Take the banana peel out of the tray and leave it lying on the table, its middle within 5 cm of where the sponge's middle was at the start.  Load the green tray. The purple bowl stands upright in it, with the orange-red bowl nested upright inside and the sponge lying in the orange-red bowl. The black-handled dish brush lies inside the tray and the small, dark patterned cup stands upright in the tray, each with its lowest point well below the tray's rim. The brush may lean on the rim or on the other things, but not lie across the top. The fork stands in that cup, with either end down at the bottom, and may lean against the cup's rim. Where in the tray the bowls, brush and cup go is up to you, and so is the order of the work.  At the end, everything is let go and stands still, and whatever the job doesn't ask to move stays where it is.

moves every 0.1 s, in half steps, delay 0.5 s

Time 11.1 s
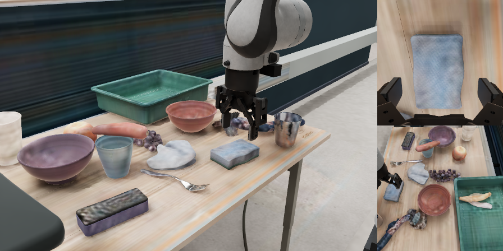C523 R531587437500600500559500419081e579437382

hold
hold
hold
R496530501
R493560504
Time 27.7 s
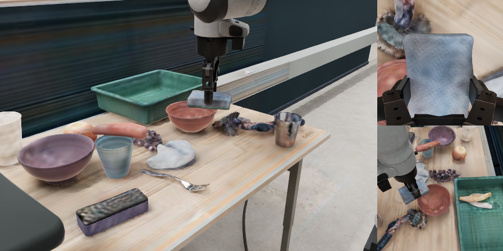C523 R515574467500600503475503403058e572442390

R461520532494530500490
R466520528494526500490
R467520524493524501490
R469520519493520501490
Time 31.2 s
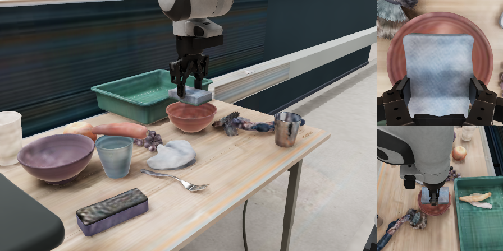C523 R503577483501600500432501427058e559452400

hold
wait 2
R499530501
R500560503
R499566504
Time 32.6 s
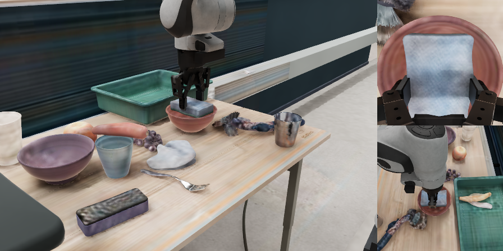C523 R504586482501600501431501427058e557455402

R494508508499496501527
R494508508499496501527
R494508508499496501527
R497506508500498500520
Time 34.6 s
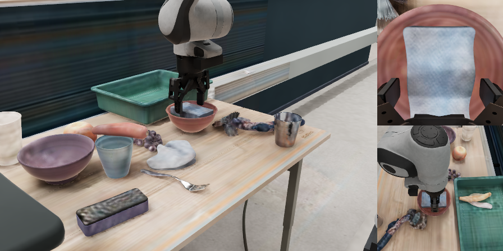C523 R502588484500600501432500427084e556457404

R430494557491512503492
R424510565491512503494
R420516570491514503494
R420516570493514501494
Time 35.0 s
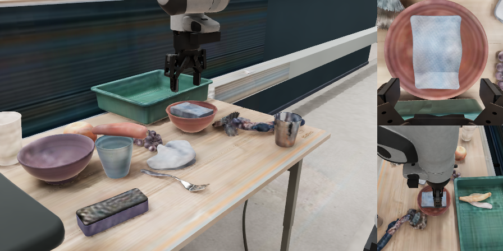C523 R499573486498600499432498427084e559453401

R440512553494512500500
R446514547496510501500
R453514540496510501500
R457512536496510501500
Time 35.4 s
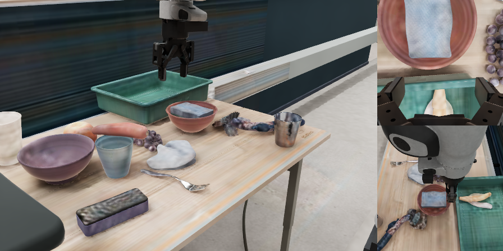C523 R489568492494600495430492429072e556458405

R463512533497510500500
R471516525497510500495
R480520520499510499495
R487520513499508499500
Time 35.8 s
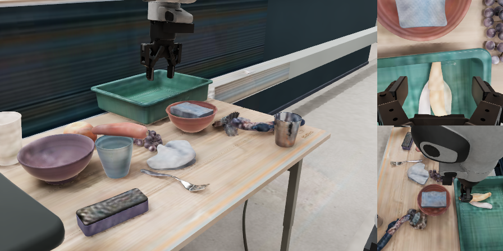C523 R480571500492599493429489431068e551468412

R490520510499508499500
R491518508499508499500
R491516508499508499500
R493512507500508497500
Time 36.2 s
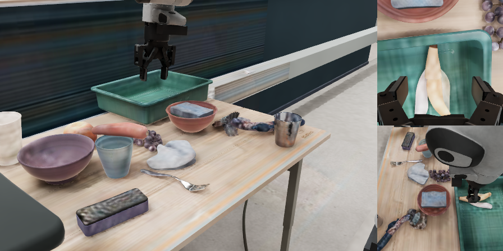C523 R475573503490599491428487432066e549475416

R496508507500506497500
R496504507500506497500
R497500506500506497500
R499498504500506497500
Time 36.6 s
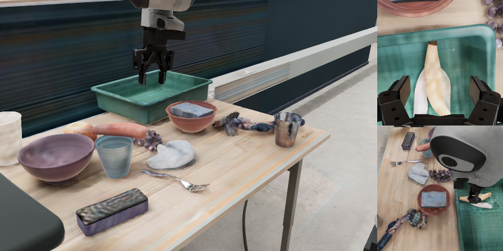C523 R474576504489599491427486433063e548478417

R499498504500506497500
R500500503500506497500
R500500503500506497500
hold
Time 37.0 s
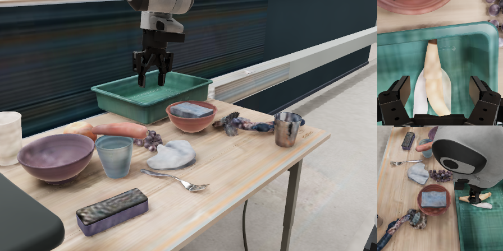C523 R473577505489599491427486433063e547480418

hold
hold
hold
hold
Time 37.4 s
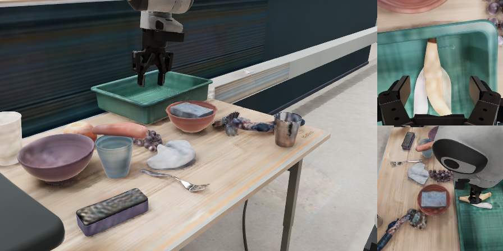C523 R473577505489599491426486434063e547480418

hold
R498520510501498499508
R490542518501498499508
R490566518501498499507
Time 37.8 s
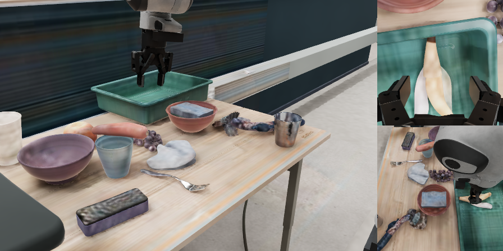C523 R473577505489599491425486435063e547481418

R491578514
R493574510
R491562508
R493546507
R493532507
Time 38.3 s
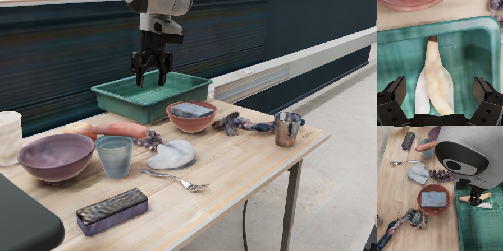C523 R472580506490599491425486435071e547483419

R493518507
R494514506
R493512504
R494516503
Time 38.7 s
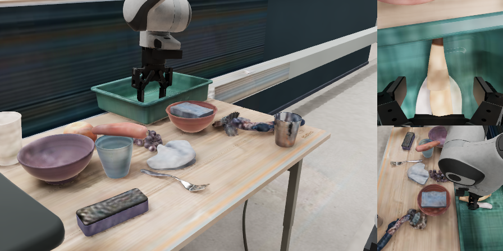C523 R473591506492599490425487435071e545490421

R496520501
R496522501
R496520501
R496514501
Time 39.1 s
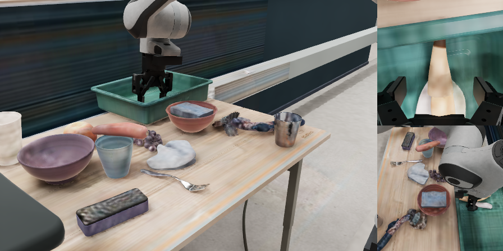C523 R473595506492599490425487435071e544492421

R496508501
R494502503
R494500503
R494500503
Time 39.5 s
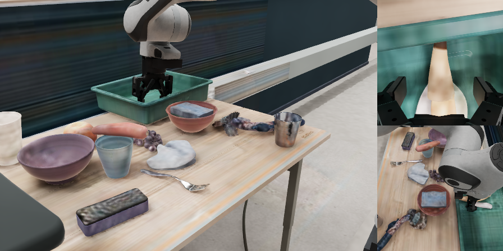C523 R473597506492599490425488435071e544493422

R494500503
R496500501500498503460
R500500500500498503460
R501502499499498501460
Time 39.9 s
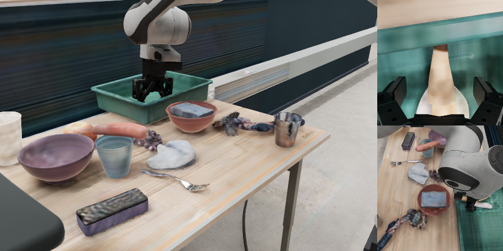C523 R473599506492599490425488435071e544494422

R501502499499498501460
R501502499499498501462
R503502497500500500468
R503502497500500500468
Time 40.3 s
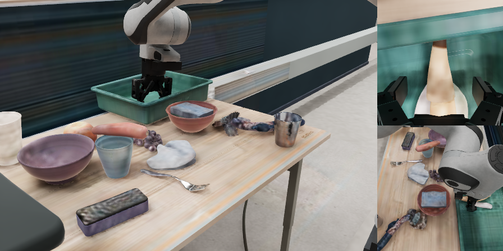C523 R472598507491599491425487435061e544494422

R503502497500500500468
R503502497
hold
hold
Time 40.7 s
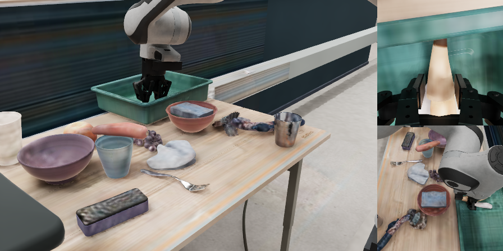C523 R472598507491599491425487435031e544494422

hold
hold
hold
hold
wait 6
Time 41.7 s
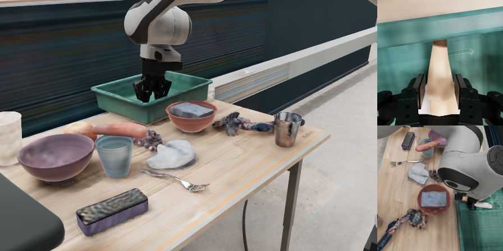C523 R472598507490599491426487435031e544494422

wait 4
R491478506
R481456515
R469412528
R454370542
R450348546
R454346545504504501490
R467386538504506501490
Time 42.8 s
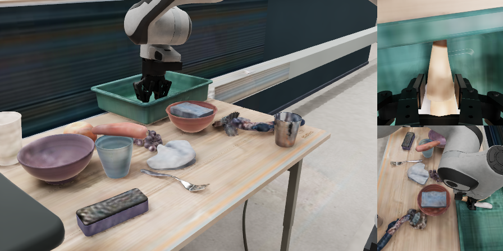C523 R472598507490599491426487434031e544494422

R480424534504506501490
R490462532506508500490e504538516
R495484530506508500490e504534513
R498490527506508500490
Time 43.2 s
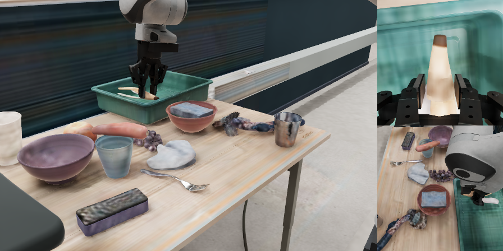C523 R469583508491599488427486433031e545494422

R497486525506508500490
R495480527506508500490
R494478525507508502490
R493476524506506503490
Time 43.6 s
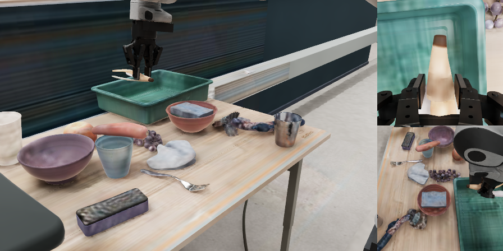C523 R466572509491599488428485433031e545495423

R488472520506502503490
R486470517504500504490
R486472511
R489480506e500500500
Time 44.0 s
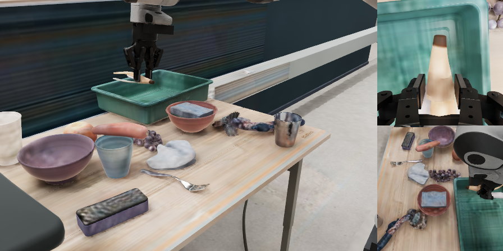C523 R466574510492599488426486434031e545496423

R493490501
hold
hold
R501504499
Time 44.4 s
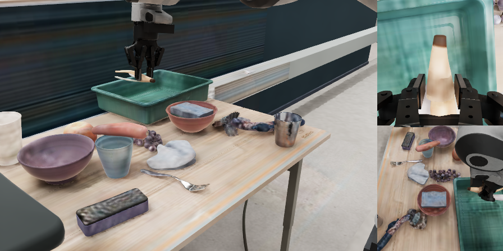C523 R467572512491599490425487435031e545499424

hold
Re499488496
Re499488496
Re499486496
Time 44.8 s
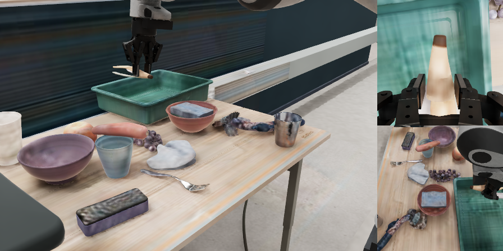C523 R465570513490599491425486435031e545500424

Re499486496
Re499486496
Re499486496
Re499486496
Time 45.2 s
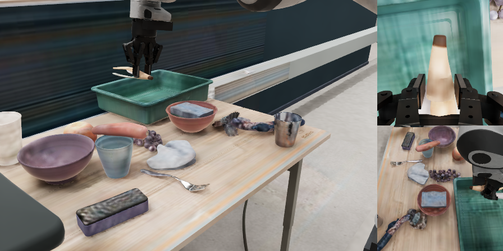C523 R465571513490599490426486435031e545500424

R519500482500488500490e503430480
R537500464500476500490e512384466
R557500441500462500490e520344452
R575494419499454499490
R586488402499450499490
R591486389499450499490
R592490385499448499490
R592494382499448499490
R592496385499448499490
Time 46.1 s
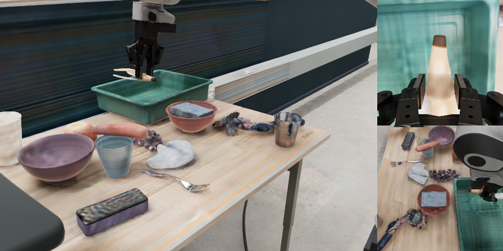C523 R468572512491599491433487427031e546493423

R589498388500448500490
R589496391500448500490
R588496392501446501490
R589496394500446503490
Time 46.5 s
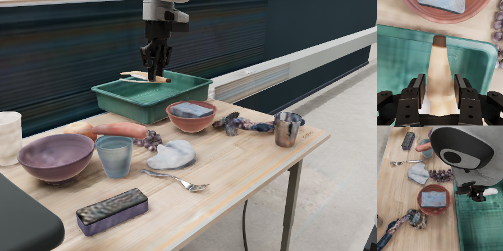C523 R478571503494599488452487413031e550475417

R589496394500446503490
R591494395500448503490
R592494397501448501490
R589494397503448503490
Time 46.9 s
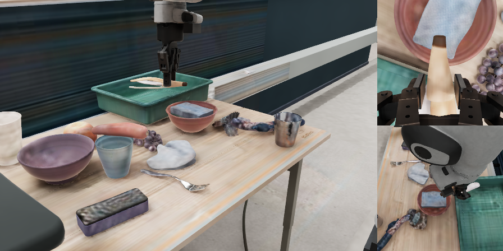C523 R489571491498599486474486404031e556463410

R589494397501446504490
R589496397501446504490
R592496397501446504490
R592496397503446503490
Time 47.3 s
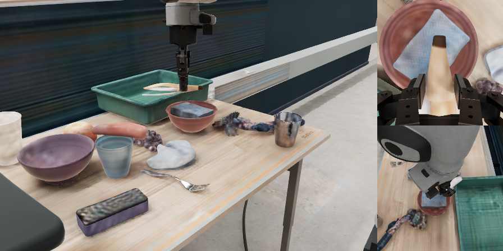C523 R499572481502599486498486401031e562454404

R592496397503446503490
R589496397503446503490
R589496397503446503490
R589500399503448503490
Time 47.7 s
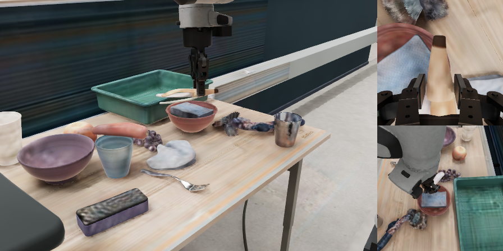C523 R510572470505599486523485404031e568447398

R590504401503448503490
R580526411503454503490
R570548420503460503490
R550572440503472503490
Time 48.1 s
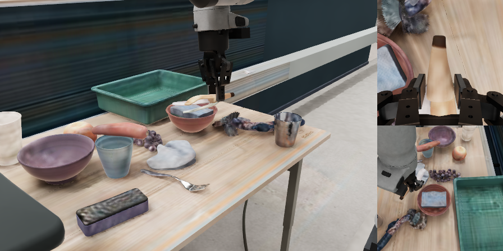C523 R520572459508599487546485412031e575441390

R535590455501482501490
R524594468501488501490
R516592476499490501490
R513588479499490501490
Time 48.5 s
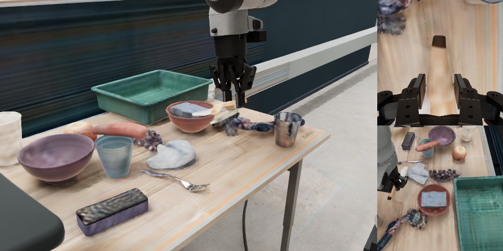C523 R530573450510599489564485425031e580437384

R513580476499492501490
R512574475499492501490
R510552476499494501490
R510532479499494501490
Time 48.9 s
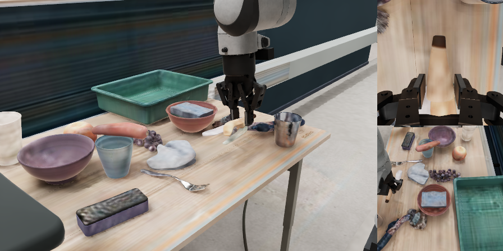C523 R534583445510599491569487429031e579438386

R507514482500494503523
R506504486501494501523
R506502486501494501523
R507502485500494503515
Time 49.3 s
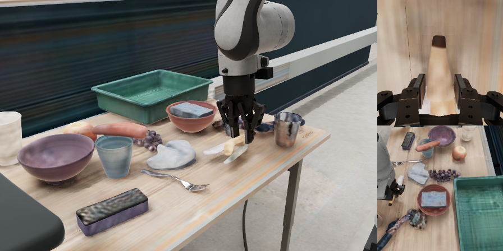C523 R534594444510599491570486430031e573442392

R507502485
R510502485
R510500487
R509498492
